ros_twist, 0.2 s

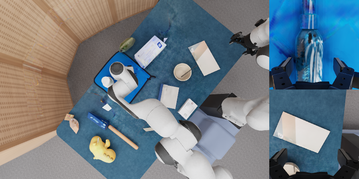R 317 -429 287, 0 0 -100, -100 -2 0, 85. L 733 104 28, 0 0 -100, -74 67 0, 66. Camera 569 161 1167, 3 -4 -100, -76 -65 0

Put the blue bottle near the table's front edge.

right_twist: {linear: {x: 0.000, y: 0.000, z: 0.000}, angular: {x: 0.00, y: 0.00, z: 0.00}}
right_gripper: {position: 0.085}
left_twist: {linear: {x: 0.000, y: -0.001, z: -0.002}, angular: {x: 0.00, y: 0.00, z: 0.00}}
left_gripper: {position: 0.066}
